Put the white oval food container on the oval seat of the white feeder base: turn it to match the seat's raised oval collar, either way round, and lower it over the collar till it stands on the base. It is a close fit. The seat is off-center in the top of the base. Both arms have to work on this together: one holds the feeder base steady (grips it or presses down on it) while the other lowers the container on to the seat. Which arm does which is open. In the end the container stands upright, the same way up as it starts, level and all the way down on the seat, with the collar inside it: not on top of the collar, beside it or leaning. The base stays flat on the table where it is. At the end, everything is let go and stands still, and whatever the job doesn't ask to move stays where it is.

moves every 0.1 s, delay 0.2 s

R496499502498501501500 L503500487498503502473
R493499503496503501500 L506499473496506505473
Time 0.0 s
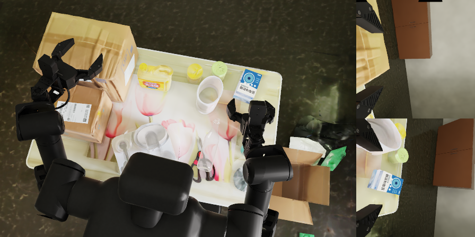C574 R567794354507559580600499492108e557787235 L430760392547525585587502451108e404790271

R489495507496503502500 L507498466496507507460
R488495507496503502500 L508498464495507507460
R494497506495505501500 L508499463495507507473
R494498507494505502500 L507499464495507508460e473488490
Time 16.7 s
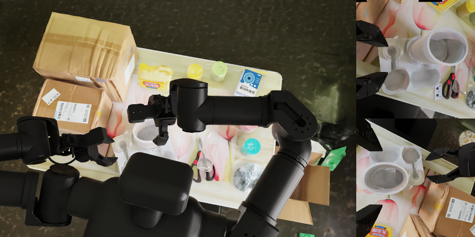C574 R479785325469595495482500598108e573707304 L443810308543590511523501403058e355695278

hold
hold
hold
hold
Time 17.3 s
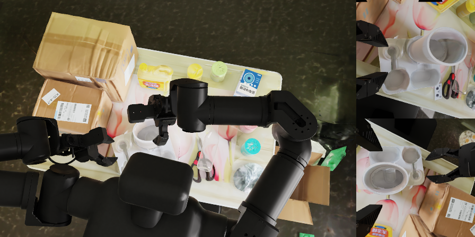C574 R479785325469595495482500598108e573707304 L443810308543590511523501403058e355695278

done
